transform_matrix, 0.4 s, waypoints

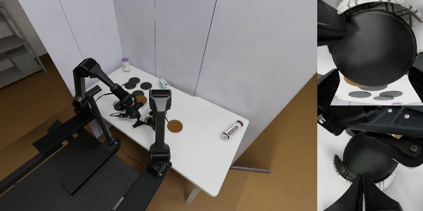R 182 11 48, 12 87 -48, 99 -14 -1, 0. L 219 80 59, 39 24 -89, -55 83 -1, 97. Camera -265 -489 890, 54 39 -74, 59 -81 0
right matrix: 0.078 0.990 0.122 0.182 0.477 -0.144 0.867 0.011 0.876 -0.009 -0.483 0.048; gripper: 0.000
left matrix: -0.737 -0.552 0.390 0.219 -0.496 0.833 0.244 0.080 -0.460 -0.014 -0.888 0.059; gripper: 0.097

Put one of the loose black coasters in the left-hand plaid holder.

right matrix: 0.079 0.988 0.131 0.185 0.493 -0.153 0.857 0.009 0.867 -0.003 -0.499 0.045
left matrix: -0.739 -0.552 0.386 0.212 -0.497 0.834 0.241 0.077 -0.455 -0.014 -0.891 0.056; gripper: 0.082
